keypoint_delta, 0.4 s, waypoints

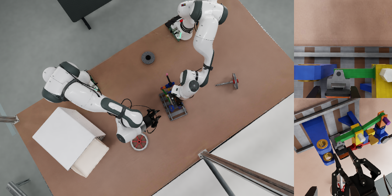R 71 1185 104, 65 61 45, -24 -39 89, 39. L 207 1320 219, -21 97 -10, -40 1 92, 37. Camera 1466, -1 98 18, 100 1 0

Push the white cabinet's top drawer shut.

R500500500499498504501502496 L500501502499499505502500497
